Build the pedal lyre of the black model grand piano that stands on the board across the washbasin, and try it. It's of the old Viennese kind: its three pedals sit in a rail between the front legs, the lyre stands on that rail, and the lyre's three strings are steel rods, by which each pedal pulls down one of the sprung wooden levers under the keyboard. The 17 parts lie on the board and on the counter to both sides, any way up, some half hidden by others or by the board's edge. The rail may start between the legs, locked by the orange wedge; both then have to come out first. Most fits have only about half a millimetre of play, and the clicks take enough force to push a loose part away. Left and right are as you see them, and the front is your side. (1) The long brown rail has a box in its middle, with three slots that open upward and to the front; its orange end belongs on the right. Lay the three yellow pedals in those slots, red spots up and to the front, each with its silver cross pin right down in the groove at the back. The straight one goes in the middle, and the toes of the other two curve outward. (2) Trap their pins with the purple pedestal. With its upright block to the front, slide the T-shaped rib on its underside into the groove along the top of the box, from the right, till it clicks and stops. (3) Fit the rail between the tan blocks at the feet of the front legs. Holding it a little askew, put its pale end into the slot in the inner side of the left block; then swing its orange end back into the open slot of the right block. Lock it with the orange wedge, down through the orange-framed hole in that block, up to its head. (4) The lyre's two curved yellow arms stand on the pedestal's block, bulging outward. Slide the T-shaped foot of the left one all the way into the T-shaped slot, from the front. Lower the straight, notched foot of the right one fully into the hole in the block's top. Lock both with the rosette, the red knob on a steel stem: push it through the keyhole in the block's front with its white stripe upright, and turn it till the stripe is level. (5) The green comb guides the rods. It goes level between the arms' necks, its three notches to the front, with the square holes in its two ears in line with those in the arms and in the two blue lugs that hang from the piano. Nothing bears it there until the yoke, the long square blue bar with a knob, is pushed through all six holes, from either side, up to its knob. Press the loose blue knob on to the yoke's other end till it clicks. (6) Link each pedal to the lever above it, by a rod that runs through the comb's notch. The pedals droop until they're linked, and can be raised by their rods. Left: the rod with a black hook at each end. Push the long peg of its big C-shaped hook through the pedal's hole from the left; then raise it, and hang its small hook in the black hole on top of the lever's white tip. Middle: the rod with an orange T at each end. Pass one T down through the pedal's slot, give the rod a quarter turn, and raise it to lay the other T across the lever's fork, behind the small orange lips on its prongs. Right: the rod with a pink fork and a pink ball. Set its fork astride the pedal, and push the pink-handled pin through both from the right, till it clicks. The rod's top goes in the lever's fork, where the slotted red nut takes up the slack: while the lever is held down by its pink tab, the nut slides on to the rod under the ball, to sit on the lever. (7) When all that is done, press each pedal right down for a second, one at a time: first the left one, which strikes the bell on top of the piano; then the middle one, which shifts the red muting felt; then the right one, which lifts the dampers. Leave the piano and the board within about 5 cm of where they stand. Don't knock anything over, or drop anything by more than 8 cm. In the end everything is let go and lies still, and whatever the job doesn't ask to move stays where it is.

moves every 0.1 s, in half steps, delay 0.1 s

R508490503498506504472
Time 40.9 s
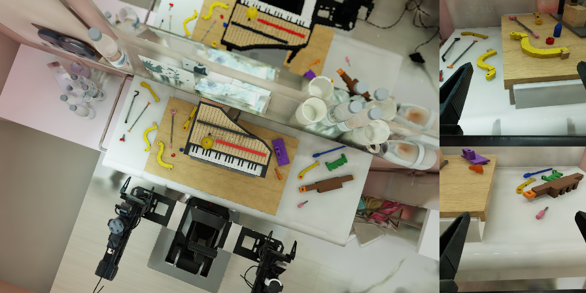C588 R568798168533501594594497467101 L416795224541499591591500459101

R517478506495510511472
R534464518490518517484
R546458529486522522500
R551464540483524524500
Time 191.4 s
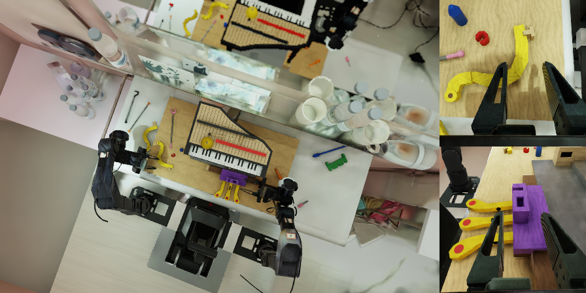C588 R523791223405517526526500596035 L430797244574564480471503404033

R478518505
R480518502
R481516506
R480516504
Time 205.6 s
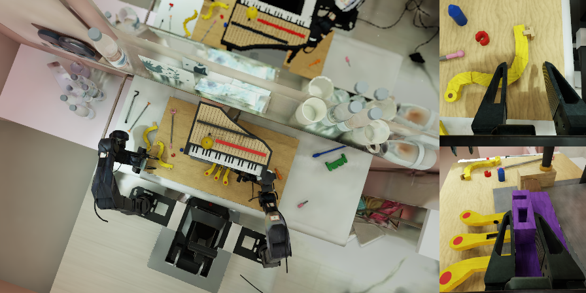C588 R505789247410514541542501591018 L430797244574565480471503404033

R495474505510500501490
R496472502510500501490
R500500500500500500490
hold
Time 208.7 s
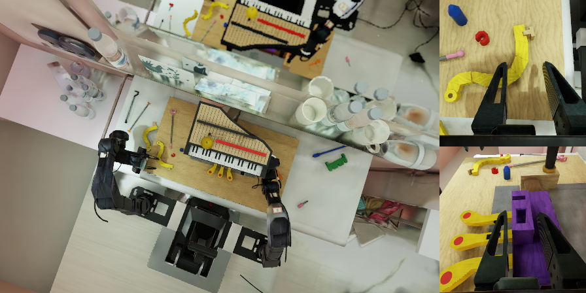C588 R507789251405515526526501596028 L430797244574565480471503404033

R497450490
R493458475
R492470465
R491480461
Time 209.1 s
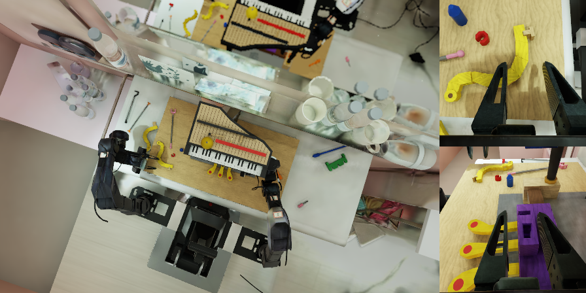C588 R505784248405515526526501596028 L430797244574565480471503404033

R494480468
R497480474
R498482480
R498484480
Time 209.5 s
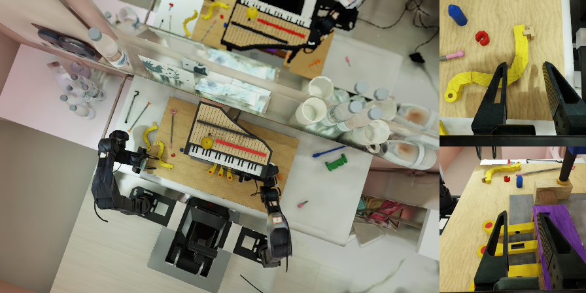C588 R504783244405515526526501597028 L430797244574565480471503404033

R498486480
R498486480
R498486482
R499486488
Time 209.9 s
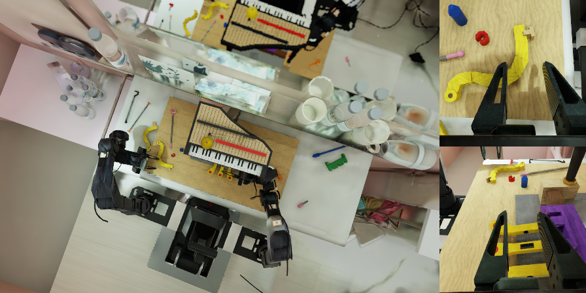C588 R503783241405515526526501597028 L430797244574565480471503404033

R499486494
R502486496
R502488496
R502488498
R502488498
R502488498
R502488498
R502488498
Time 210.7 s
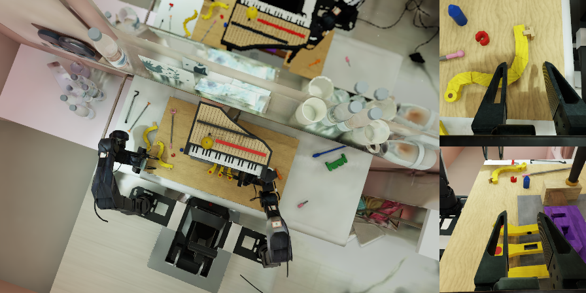C588 R503783240405515526526500597028 L430797244574565480471503404033

R502492498
R502494500
hold
hold
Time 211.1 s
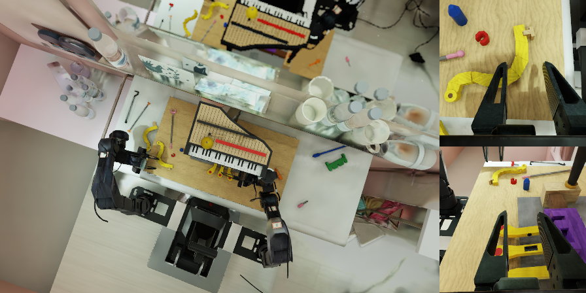C588 R503782239405514526526499597028 L430797244574565480471503404033

hold
R517504504496506498500
R531510510493512495500
R554516514489522489500
R568520512484528486500
R575520503482530484500
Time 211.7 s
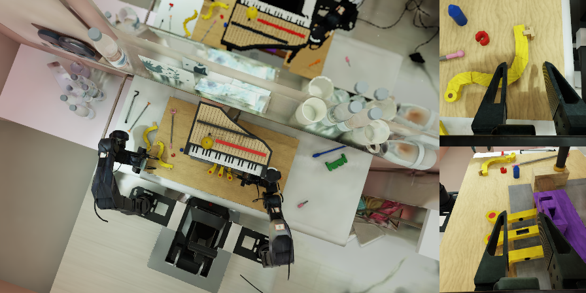C588 R510785241409522534536504593028 L430797244574565480471503404033

R574520497482530484500
R548508496491518489500
R547510488489516489500
R560522483482520484500
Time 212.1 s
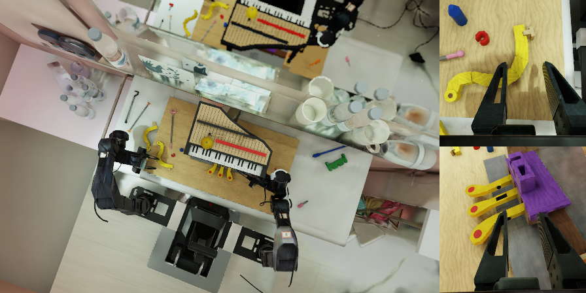C588 R521789241418535546552510585028 L430797244574565480471503404033

R549514486489516489500
R548510482489516489500
R557520473484518484500
R548516476484516488500
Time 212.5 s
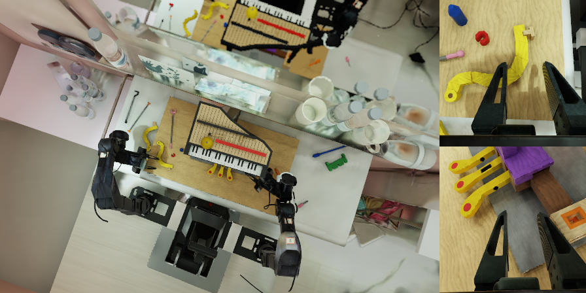C588 R531794237428548550562513577028 L430797244574565480471503404033

R545512471485514490500
R552518460482514486500
R548514466484514488500
R548510464484514486500
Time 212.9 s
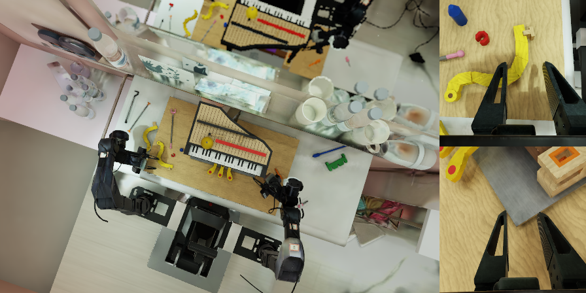C588 R540798230438560550571516568028 L430797244574565480471503404033

R551512458480514482500
R538506467484512488500
R541498491486512486500
R551496508481514478500
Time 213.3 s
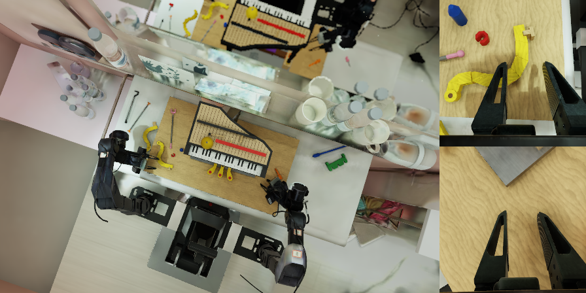C588 R549800224449573547579516560028 L430797244574565480471503404033

R558490517479514474500
R552494518479512476500
R534498516486508484500
R527500511488504487500
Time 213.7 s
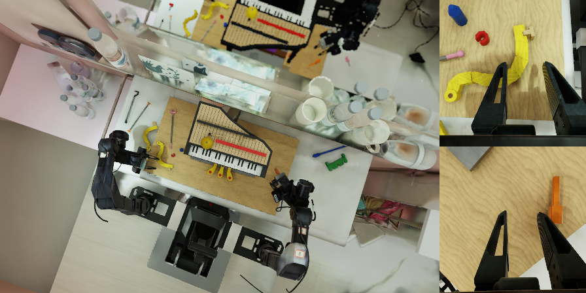C588 R560797226469586541586508550028 L430797244574565480471503404033

R527500503486504487500
R527498505488504487500
R523500503491504491500
R519502504493504493500
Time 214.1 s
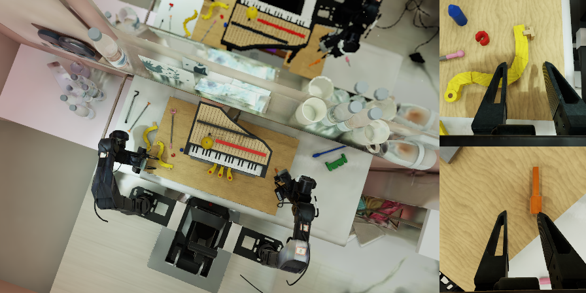C588 R564796226477590536588504547028 L430797244574565480471503404033

R516502502493502493500
R516500500493502493500
R516500500493502493500
R514500498493502495500
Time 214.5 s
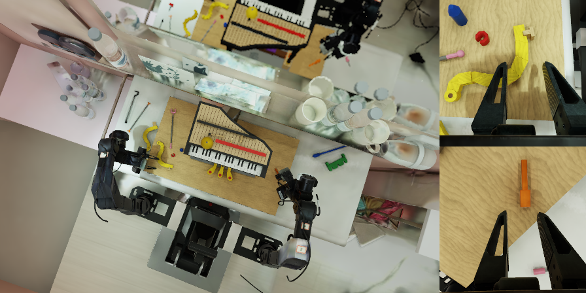C588 R567795226482593533589501545028 L430797244574565480471503404033

R508502501
R504504502
R504506500
R504506500
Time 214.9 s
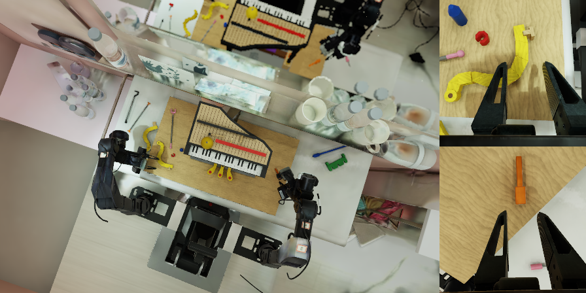C588 R568795226484594531589500545028 L430797244574565480471503404033

R504504500
R502504500
R502504500
R502504500
R502504500
R502504500
R502504502
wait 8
R496514504500498500500
R491530509500496500500
R489538509
R489534507
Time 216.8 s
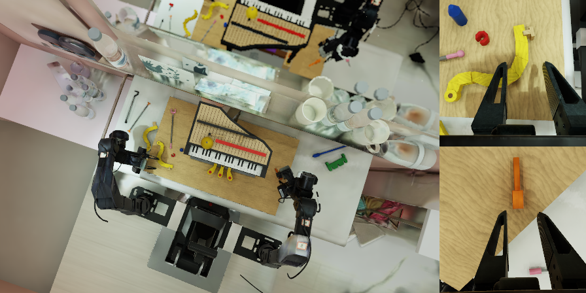C588 R568799227484594531589500545028 L430797244574565480471503404033

R491526507
R493516505
R493514505
R493514505
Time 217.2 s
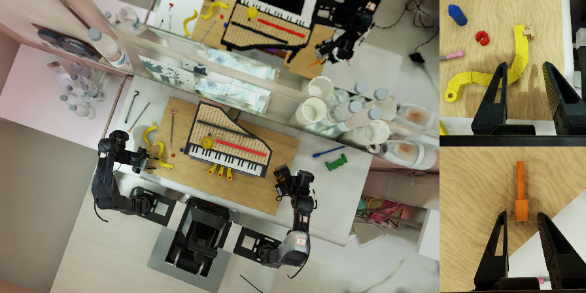C588 R567803228484594531589500546028 L430797244574565480471503404033

R493516505
R495514505
R495512505
R495512505
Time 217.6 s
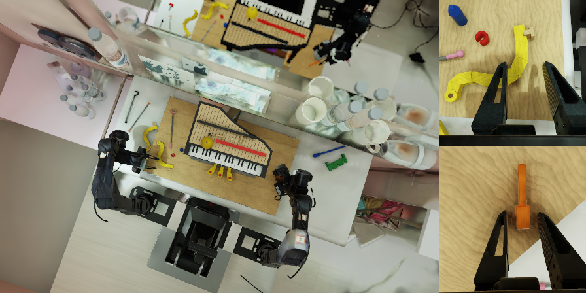C588 R567806229484594531589500546028 L430797244574565480471503404033

R494508503500498502478
R494506503500498500478
R498506502498500500490
R498506502498500500495
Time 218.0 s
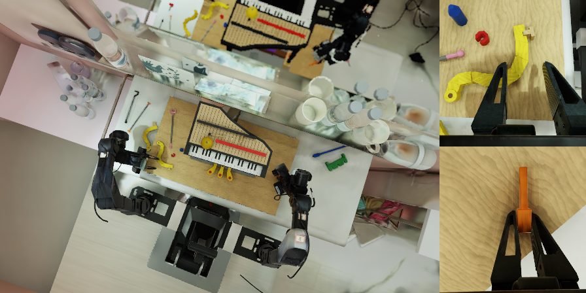C588 R566806229483594531589500547011 L430797244574565480471503404033

R498506502500500500495
R498506502500500500495
R498506500
R498506500
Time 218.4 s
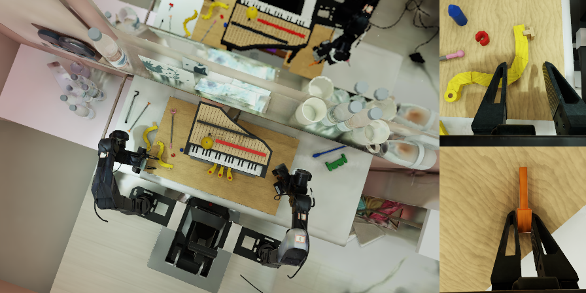C588 R566806229483594531588500547011 L430797244574565480471503404033

R498506502
R498506502
R498506500
R498506502
R498506502
R498506500
R498506500
R500492502
R502478502
R502464502502496498490
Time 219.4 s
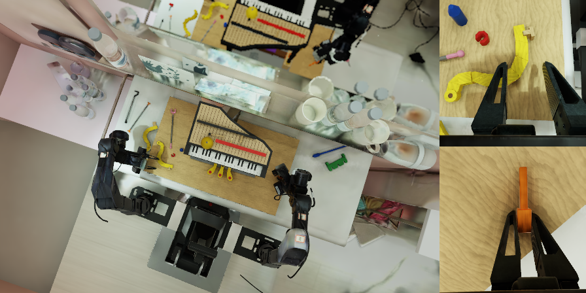C588 R566806229483594530588501547012 L430797244574565480471503404033

R500456504505492495490
R499468506509482487490
R497484508512474482490
R491492509512472480490
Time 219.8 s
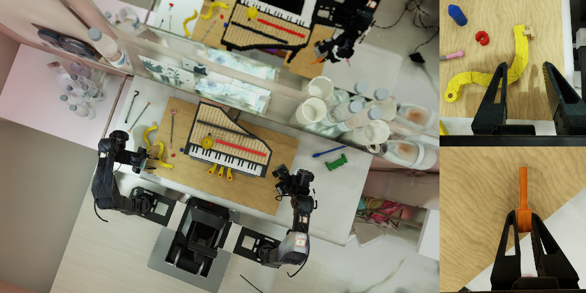C588 R567800230487594532583493555012 L430797244574565480471503404033

R491492507512472479490
R489490507512470479490
R489490507512470480490
R489490509512470480490
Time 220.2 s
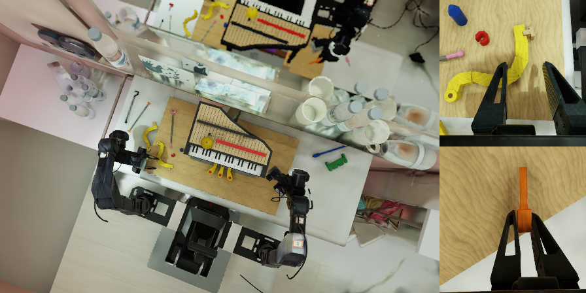C588 R567800232494593536566476572012 L430797244574565480471503404033

R489490507512470479490
R489488507511470477490
R489486505509472477490
R489486505510472479490
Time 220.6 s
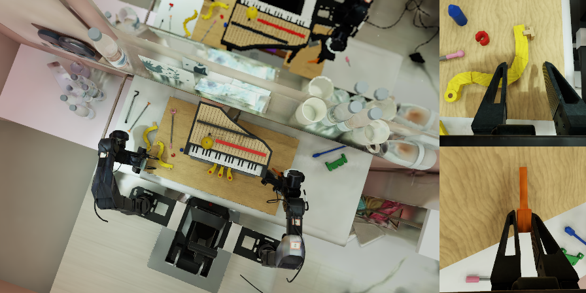C588 R566799233502591541544463582012 L430797244574565480471503404033

R487488508510470479490
R489488507509472477490
R487486506509472477490
R487484506509472477490
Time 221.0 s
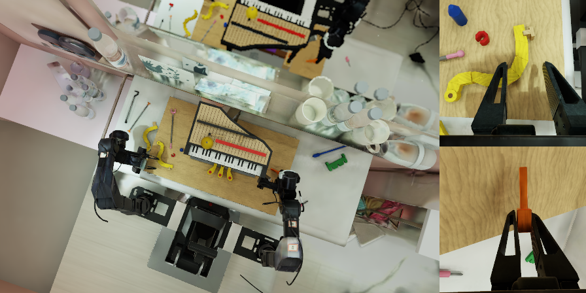C588 R565798235508589545522454586012 L430797244574565480471503404033

R487484506509472477490
R487484506509472477490
R486484504509472475490
R486484504507474475490
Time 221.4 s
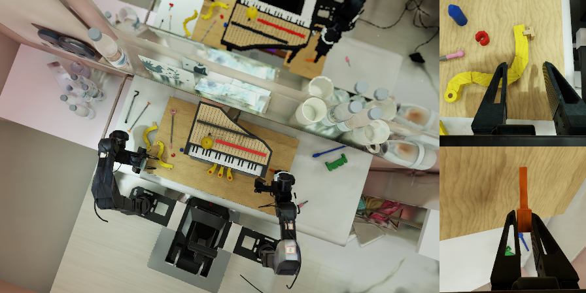C588 R564796237515584552492449586012 L430797244574565480471503404033

R486482504507474475490
R486482504507472475490
R486482502507474475490
R486480502507474475490
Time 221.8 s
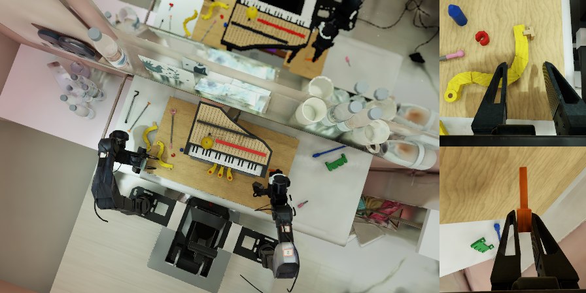C588 R563794237519580556469451581012 L430797244574565480471503404033

R484480502507474473490
R486480502507476473490
R484480500507476473490
R486480500507476473490
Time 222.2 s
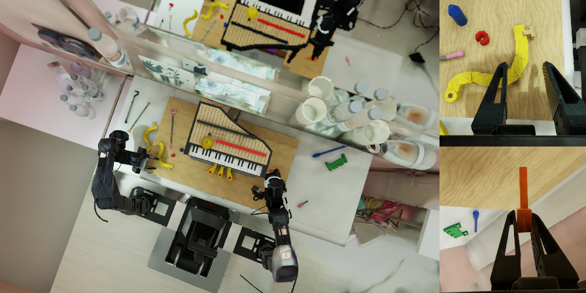C588 R561791238526574563443459571012 L430797244574565480471503404033

R484480498505476473490
R486478498505478471490
R484478498505478471490
R484478498505478471490
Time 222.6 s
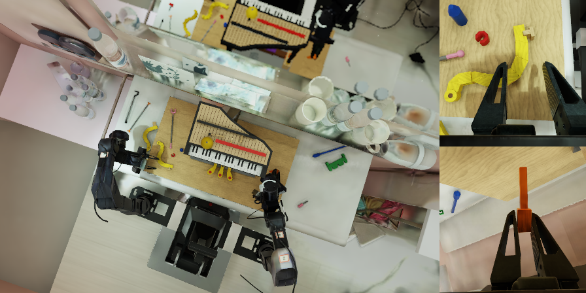C588 R560789238530568567427471562012 L430797244574565480471503404033

R482478498505478471490
R465472514507476475490
R451466532509474477490
R440468541510476481490
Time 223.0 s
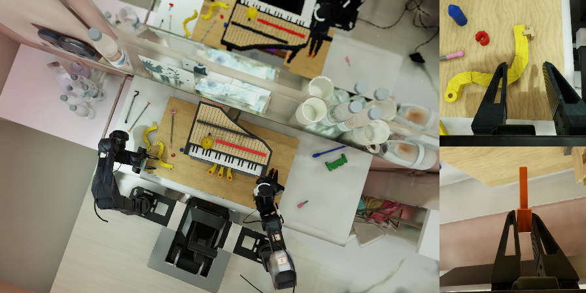C588 R554784241532559575412489546012 L430797244574565480471503404033

R438474541509480487490
R444482535505482489490
R459488525505488491490
R466492520505490493490
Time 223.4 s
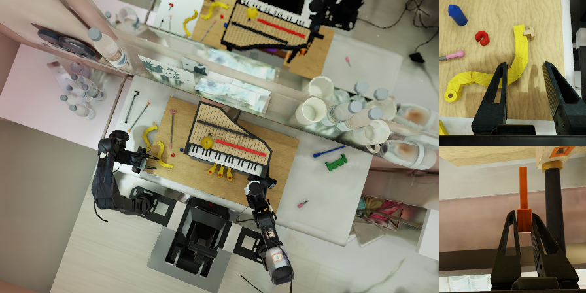C588 R545779247528553580407496536012 L430797244574565480471503404033

R468496518504490496490
R470496516504492496490
R473496513504494496490
R477496511504494498490
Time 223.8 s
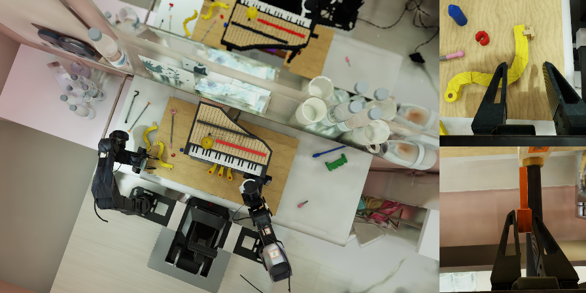C588 R541779250526551582405499531012 L430797244574565480471503404033

R483496508504494498490
R488502503
R490508501
R492514499
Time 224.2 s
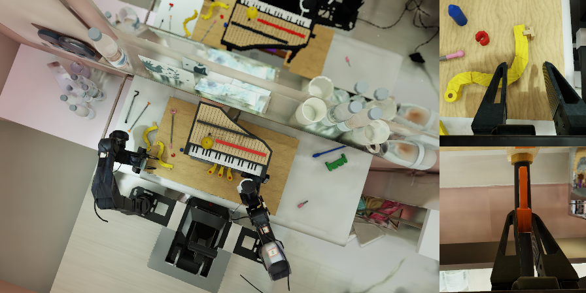C588 R539779251525549584404500529012 L430797244574565480471503404033

R494510501
R496504500
R496498500
R496498500
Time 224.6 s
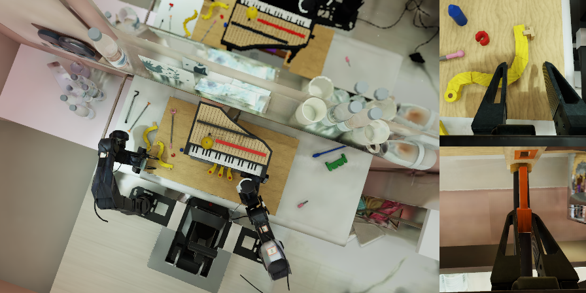C588 R539780251525549584404500529012 L430797244574565480471503404033

R496498500
R496498500
R496498500
R496498500
R496498500
R496498498
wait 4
R498502500
R498508498500500498490
R498510496
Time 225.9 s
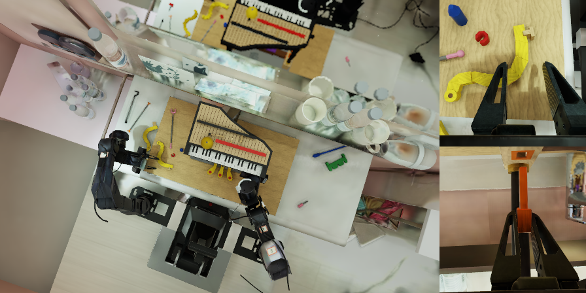C588 R538781251525548584404500529012 L430797244574565480471503404033

R498506496
hold
hold
hold
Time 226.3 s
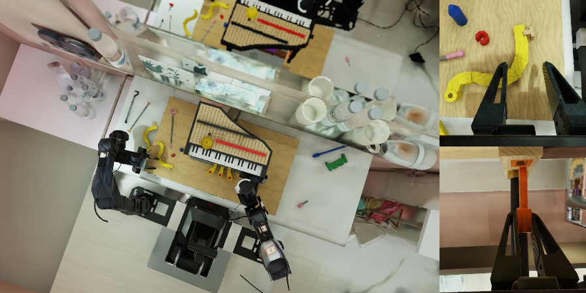C588 R538782250525549584404500528012 L430797244574565480471503404033

hold
R502502500
R502504500
R502508500
R502510500500502498490
R502512500
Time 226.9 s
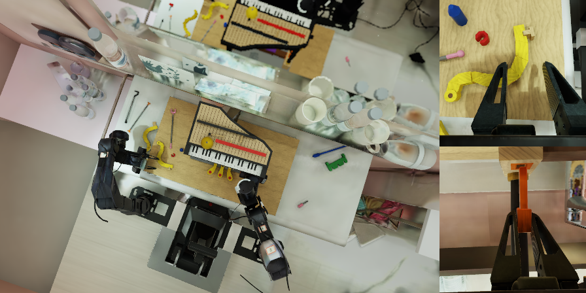C588 R538783250526548584404501529012 L430797244574565480471503404033

R500512500
R500514500
R500516500
R500520500
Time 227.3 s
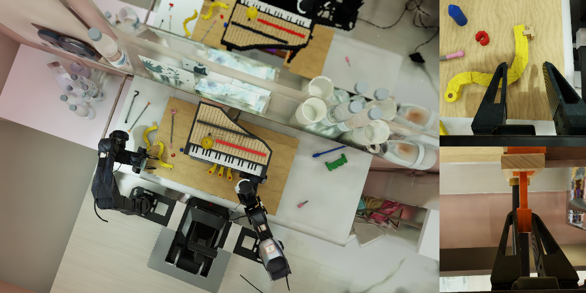C588 R538784250526548584404501529012 L430797244574565480471503404033

R500520500
R500516500
R500516500
R500518500
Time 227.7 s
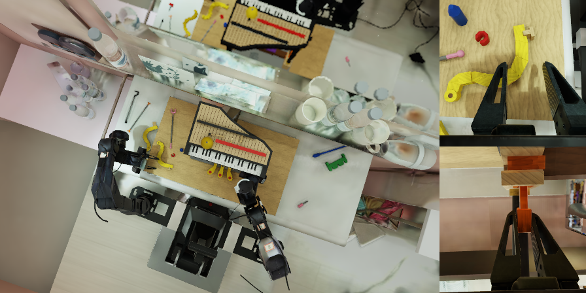C588 R538787250526548584404501529012 L430797244574565480471503404033

R500516500
R500516500
R500518500
R502516500
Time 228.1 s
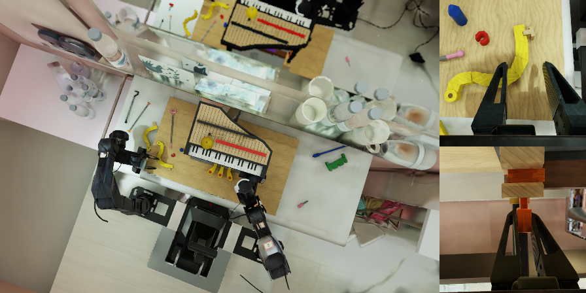C588 R538789250526548584404501529012 L430797244574565480471503404033

R500516500
R500516500
R500514500
R500510500
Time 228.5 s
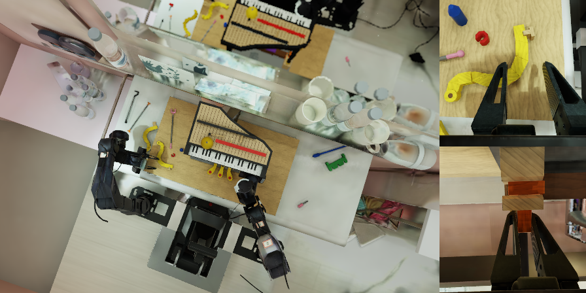C588 R538791250526548584404500529012 L430797244574565480471503404033

R502508500
R500508500
R502508500
R502508500
R502508500
R502508500
R502508500
R502508500
R500508500
R500506500
R500506500
R500506500
R500506500
R500506500
R500506500
R500506500
R500502500498500500514
R500500500500500500511
R500498500500500500508
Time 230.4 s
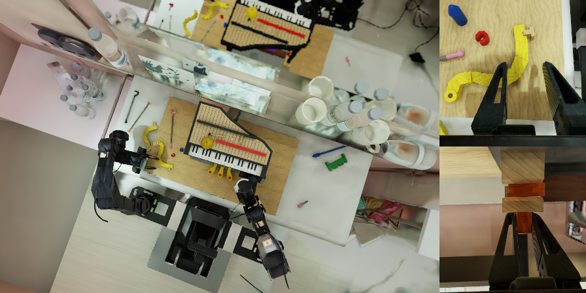C588 R538792250527548584405501530022 L430797244574565480471503404033

R500492500
R497486494
R495482489504500502500
R491476479
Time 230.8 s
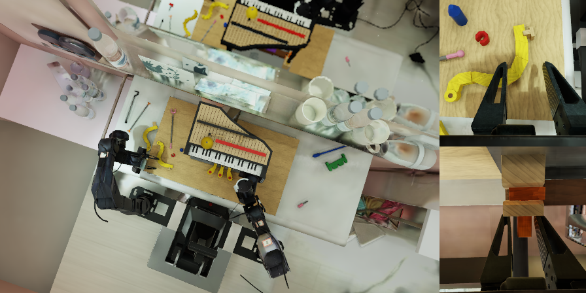C588 R538792250527548583405502530022 L430797244574565480471503404033

R489476473
R491474475
R496470480506500503500
R496472482506500503500
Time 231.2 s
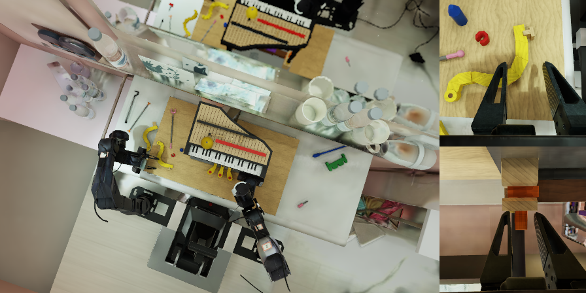C588 R536791246527548583404502529022 L430797244574565480471503404033

R496472484
R494474485
R494472485
R497476488
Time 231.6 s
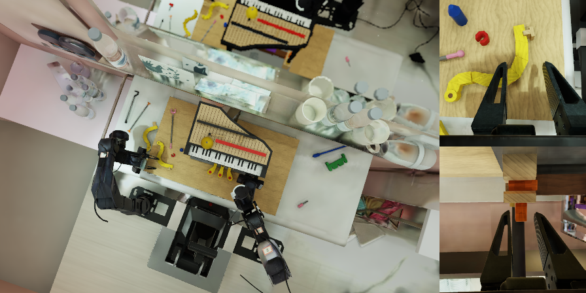C588 R536790244527548583404502529022 L430797244574565480471503404033

R499478492
R500482496
R500482498
R500482498
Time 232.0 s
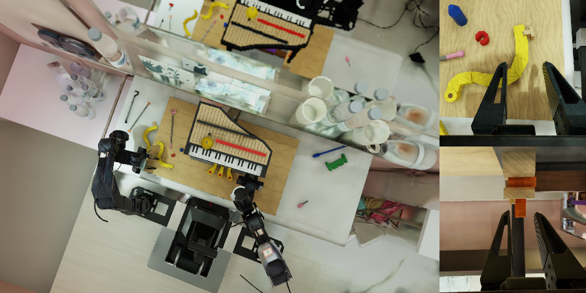C588 R536789243527548583404502529022 L430797244574565480471503404033

R500482498
R500482498
R500484498
R500484498
R500486498
R498486498
R498488498
R500488498
R500488498
R500488500
R500488500
R500490498
R500490498
R500488498
R500488500
R500490500
R500490498
R500490498
R500490498
R500490498
R500488500
R500488500 L512510497
R500488500 L522522495
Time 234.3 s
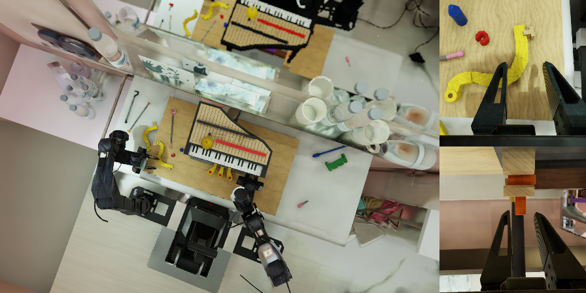C588 R535788243526548584404502529022 L430797245574565480471503404033

R500488500 L525528491
R500488500 L523526491
R500490498 L519522492502502500500
R500490498 L513512494
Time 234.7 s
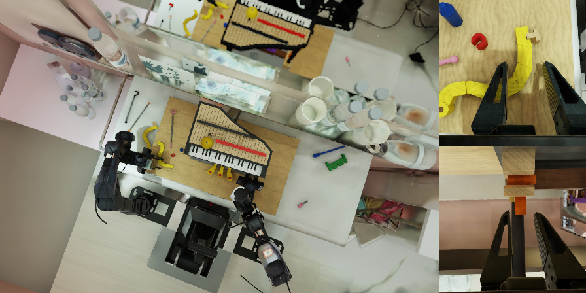C588 R535788243526548584404501529022 L434803244573565480471503404033

R500490500 L511508495
R500492500 L512510497
R500492500 L511512495
R500492500 L509510495
